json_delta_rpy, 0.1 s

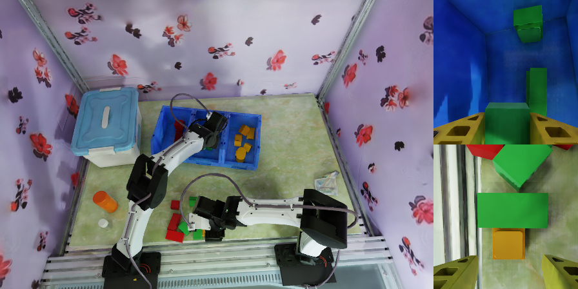R 100 29 49, 1 34 -94, 100 0 1, 49. L 474 28 91, 59 8 -80, -26 -92 -29, 31. Camera -105 -3 953, 53 -2 -85, -6 -100 -2

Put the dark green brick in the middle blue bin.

{"right": {"position": {"x": 0.1, "y": 0.6, "z": 0.6}, "rotation": {"roll": 0.1, "pitch": -0.1, "yaw": 0.0}, "grip": 0.52}, "left": {"position": {"x": 6.4, "y": 0.6, "z": -10.4}, "rotation": {"roll": 0.1, "pitch": 0.3, "yaw": 0.0}, "grip": 0.00}}
